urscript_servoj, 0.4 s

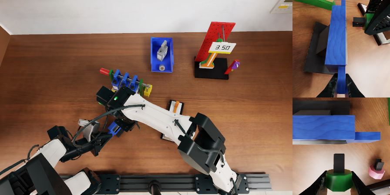R joints 56 126 105 -71 2 6, 236 99 74, 1 -5 -100, 77 -64 4, 27. L joints 36 82 19 -35 59 64, 185 199 49, 44 -75 -50, -56 -66 50, 8. Camera 56 36 790, 37 1 -93, -1 -100 -1
servoj([0.9808, 2.1999, 1.8297, -1.2388, 0.0321, 0.1131]) # right
rq_move(180) # right
servoj([0.6198, 1.4343, 0.3306, -0.6149, 1.0244, 1.1215]) # left
rq_move(233) # left

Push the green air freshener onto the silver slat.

servoj([0.9826, 2.2079, 1.8581, -1.2436, 0.0157, 0.0947]) # right
rq_move(218) # right
servoj([0.6145, 1.4343, 0.3319, -0.6189, 1.0031, 1.1049]) # left
rq_move(255) # left
